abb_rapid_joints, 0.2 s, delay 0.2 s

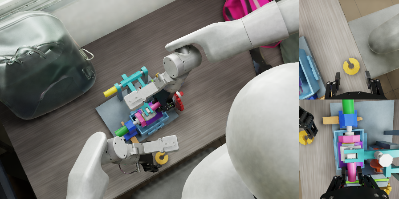R joints 77 28 -110 -96 48 45 24, 343 -10 115, -1 27 -96, 100 4 1, 24. L joints -18 48 60 -104 10 17 -58, 217 79 57, -16 -47 -87, -94 33 0, 53. Camera 52 198 1220, 27 -16 -95, -51 -86 0
T_ROB_R: MoveAbsJ [76.8,27.6,-110.4,-96.4,48.0,45.4,24.2], vmax, fine, tool0;
T_ROB_R: g_MoveTo 23.8;
T_ROB_L: MoveAbsJ [-17.8,47.5,60.2,-104.1,9.8,16.5,-57.8], vmax, fine, tool0;
T_ROB_L: g_MoveTo 53.4;

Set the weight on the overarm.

T_ROB_R: MoveAbsJ [79.5,29.9,-109.9,-99.5,48.6,47.0,25.7], vmax, fine, tool0;
T_ROB_R: g_MoveTo 23.7;
T_ROB_L: g_MoveTo 54.1;
